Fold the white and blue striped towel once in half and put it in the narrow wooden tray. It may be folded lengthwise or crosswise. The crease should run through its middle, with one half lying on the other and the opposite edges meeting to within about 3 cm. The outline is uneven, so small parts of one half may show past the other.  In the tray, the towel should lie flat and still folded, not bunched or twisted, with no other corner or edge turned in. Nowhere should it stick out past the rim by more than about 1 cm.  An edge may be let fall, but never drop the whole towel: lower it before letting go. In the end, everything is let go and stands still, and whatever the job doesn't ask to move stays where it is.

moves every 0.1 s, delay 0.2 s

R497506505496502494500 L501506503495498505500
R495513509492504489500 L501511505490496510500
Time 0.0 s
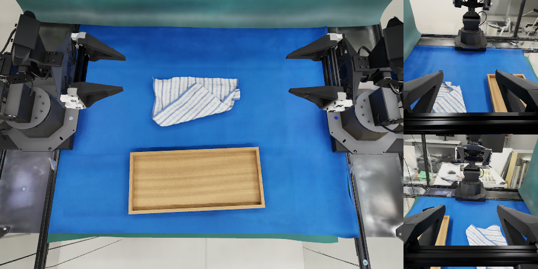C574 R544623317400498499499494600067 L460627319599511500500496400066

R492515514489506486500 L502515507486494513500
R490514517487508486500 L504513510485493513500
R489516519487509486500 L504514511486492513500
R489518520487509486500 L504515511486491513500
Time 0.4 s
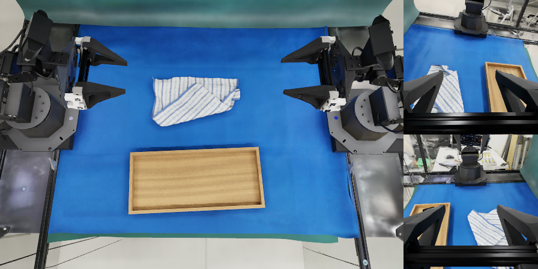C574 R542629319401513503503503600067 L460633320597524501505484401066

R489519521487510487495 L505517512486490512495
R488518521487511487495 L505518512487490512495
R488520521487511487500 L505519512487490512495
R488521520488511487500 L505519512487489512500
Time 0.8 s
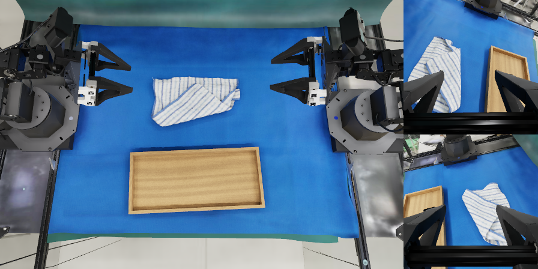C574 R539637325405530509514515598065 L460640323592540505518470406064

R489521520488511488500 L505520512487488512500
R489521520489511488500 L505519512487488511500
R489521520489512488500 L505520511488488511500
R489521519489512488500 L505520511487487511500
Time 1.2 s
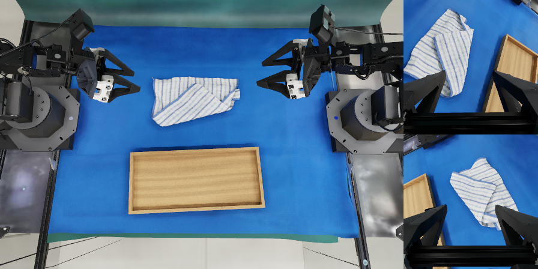C574 R535647331414549514530527591062 L461650327582556508536459416060

R490521518489512488495 L505520510488487511500
R491520518490511489495 L505519510489487511500
R492520517490511489495 L505518509489487511495
R491519516489512489500 L505518509490487511495
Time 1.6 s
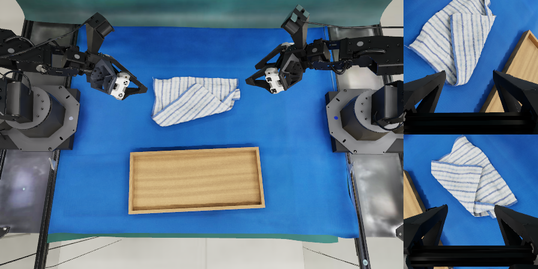C574 R532659337428567516550534580059 L462661330569572510558454432060

R491518514489513489500 L505517509490486511500
R492517513490512488500 L504517508490486511500
R493515512491511488500 L504515507491486510500
R494515512491512488500 L504515507491485511500
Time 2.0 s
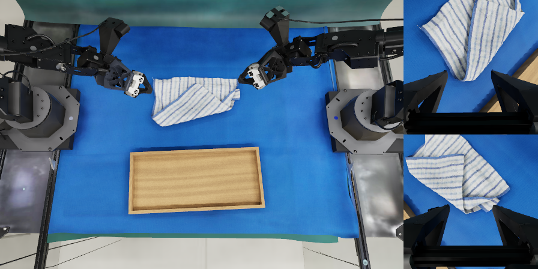C574 R530669341442580515566535566055 L462670332554584509575457450055

R495513512492512489500 L504514507492485511500
R495512510492512488500 L504513507492485511500
R495510510492512488495 L504511506493486511495
R496509510493512488495 L503510506493486512495
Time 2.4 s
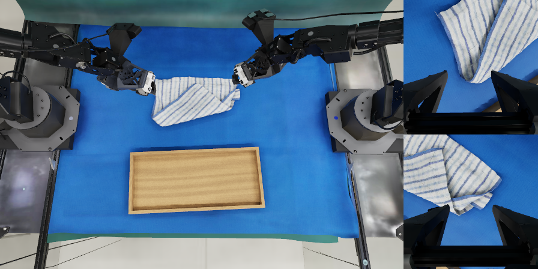C574 R529677343459590512580530552055 L462678334539592507589465470055

R497503508496508493500 L504503504496490507500
R498501507497508493500 L503503504497490507500
R496500506496509493500 L504502504497489507500
R496499506497507494500 L503502503497491506500
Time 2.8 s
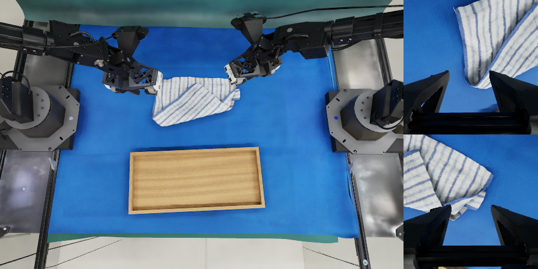C574 R528682345474596507589521539051 L462682335524597505596476486050

R497499507497507493500 L502501503497491507500
R498499507497509492500 L503501504497490508500
R498498506497509493500 L502501504498490507500
R498498506497509491500 L503500504498488508500
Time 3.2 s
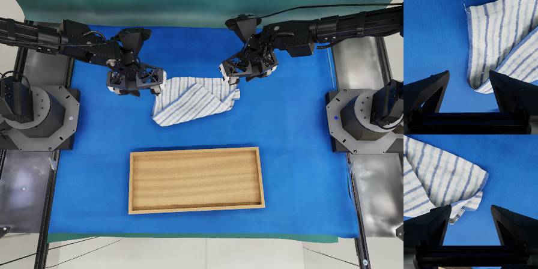C574 R528685345485599504595513530051 L462685335513599503599487498050

R498498506496511489500 L503500504497486510500
R498496506498508493500 L502498504498490507500
R498493506499504498500 L502496503500495502500
R497490505 L503494503
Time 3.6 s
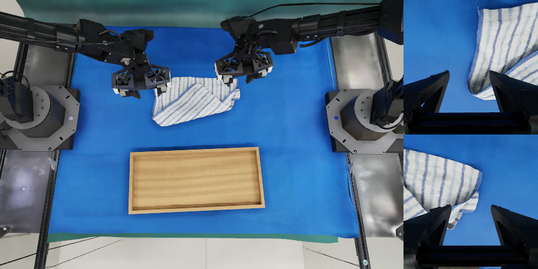C574 R528688346499600500598501519051 L462688335501600500599499512050

R498491505 L503494503501499499496
R498491505 L503494502501500499496
R497490505 L503494503
R497490505 L503494503
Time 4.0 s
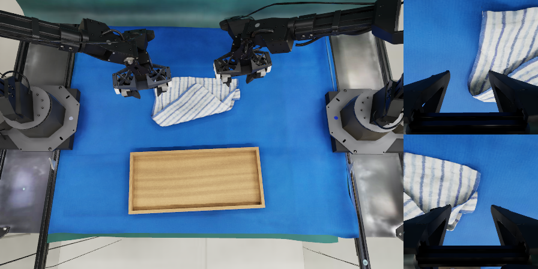C574 R528688346501600499599500517051 L462688336499600499599501514049

R498491505 L503494502
R498491505 L503494502
R498491505 L503493502
R498491504 L503494501
R498491505 L502495501
R499491504 L502495501
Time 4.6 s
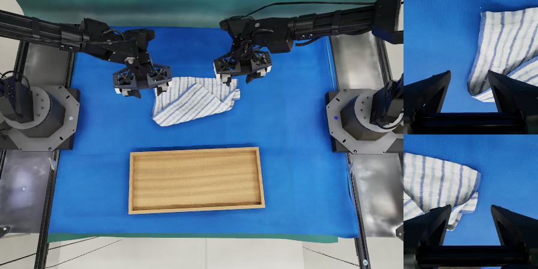C574 R528688346501600498599500517051 L462688336499600500599501514047

R499492504 L502495501
R498491505 L502495501
R498491505 L502495501
R498491505 L502495501
R498491505 L502495501
R498491505 L501496501
R498491504 L502495501
R498492502 L501496501
R498493501 L502495501
R498495501 L502495501
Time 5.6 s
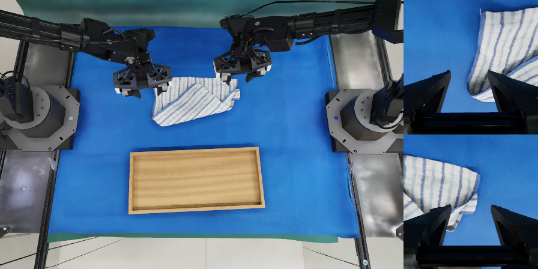C574 R528688347500600499599500516051 L462688336499600500599501514047

R499497500 L502495501
L502495501
L501496501
R502503500 L501498501
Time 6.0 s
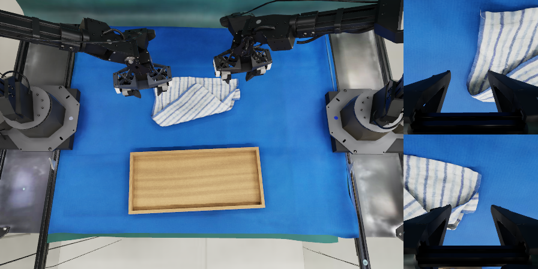C574 R527686347499600499599501516051 L462688336499600500599501514047

R503505501 L502501502
R505508501 L502502501
R506508500 L501503501
R507509500 L499505501
R508511500 L499507501
R509512500 L498509501500499500500
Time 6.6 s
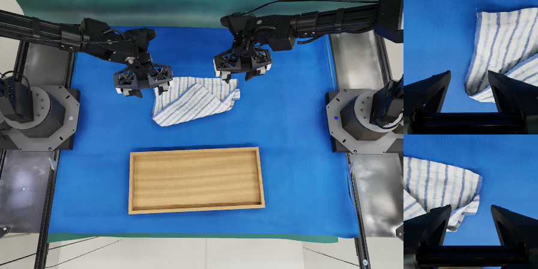C574 R527687348498600500599502516051 L463688336501600500599499514047

R508510499 L497508501
R508511499 L496508501
R508512499 L495509501
R509514499500499498500 L495510500
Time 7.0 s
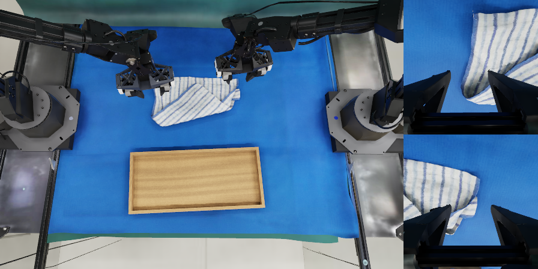C574 R528689348497600500599503516051 L464689336502600501599498514047

R509513499 L495509500
R508514499 L495509500
R507515499 L495511500
R507516499499500497500 L494512500
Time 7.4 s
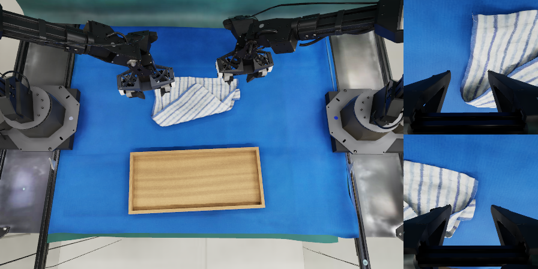C574 R529690348497600501599503516051 L465691337502600501599498514047

R508518498499500497500 L494511500
R508519498499500496500 L495511500
R508519498499500496500 L494511500
R507518498499500497500 L494512500
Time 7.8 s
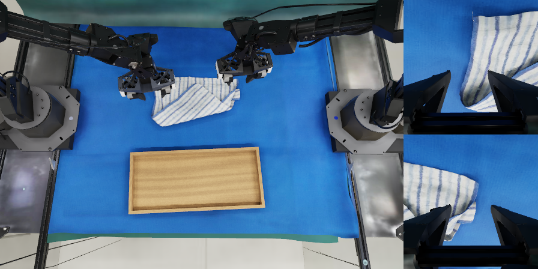C574 R528692348496600501599504517051 L465693337502600501599498514047

R507518498499500497500 L494512500
R508518497499500497500 L494511500
R508519497499500496500 L494511500
R507519498499500497500 L495511500
